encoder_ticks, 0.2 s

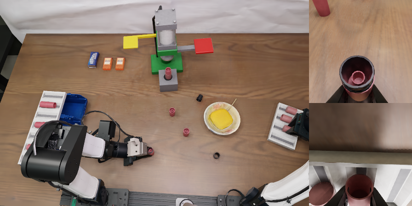R joints -41 116 72 -53 -16 70, 279 -431 29, 11 28 -95, -92 38 0, 25. L joints -5 98 14 9 58 73, 172 96 14, 8 -86 -51, -100 -9 0, 23. Camera -6 -4 856, 41 10 -90, 6 -100 -8
1579,3363,2871,1445,1861,2848,25,1995,3160,2204,2146,2710,2884,23

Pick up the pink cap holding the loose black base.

1576,3348,2866,1448,1859,2845,19,1996,3142,2205,2141,2712,2885,16
